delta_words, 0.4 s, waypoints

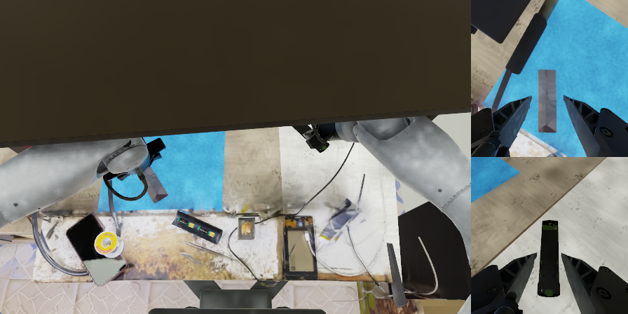R 197 805 404, -33 87 36, 74 0 67, 39. L -226 787 291, -11 98 16, 83 0 55, 54. Camera 837, 0 93 38, 100 0 0

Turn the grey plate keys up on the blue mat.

R right 0 tipaway 0 open 1 L left 1 down 32 near 3 tipaway 0 close 4
